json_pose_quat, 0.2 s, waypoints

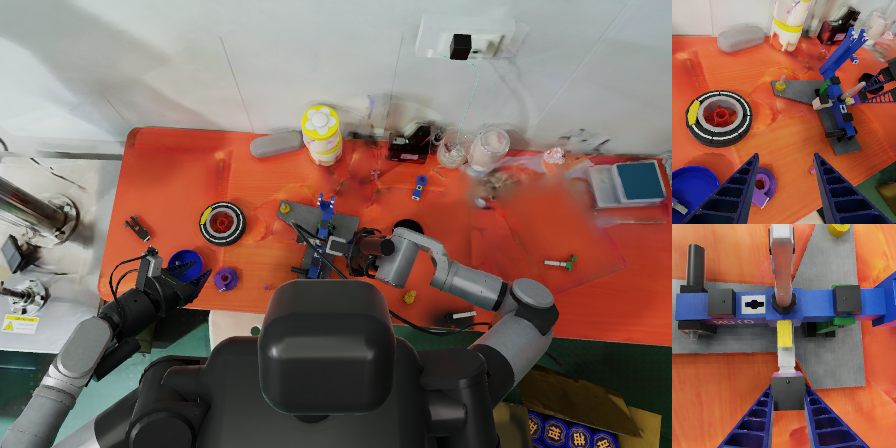R 352 -69 65, 29 43 -85, 95 -24 21, 26. L 276 278 207, 66 -56 -50, -48 -83 29, 50. Camera 41 -34 1244, 31 0 -95, -1 -100 0
{"right": {"position": [0.352, -0.069, 0.065], "rotation": [0.075, -0.742, -0.613, -0.260], "gripper": 0.026}, "left": {"position": [0.276, 0.278, 0.207], "rotation": [0.250, 0.851, -0.154, 0.435], "gripper": 0.050}}

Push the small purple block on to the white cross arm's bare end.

{"right": {"position": [0.354, -0.060, 0.065], "rotation": [0.072, -0.744, -0.611, -0.262], "gripper": 0.000}}
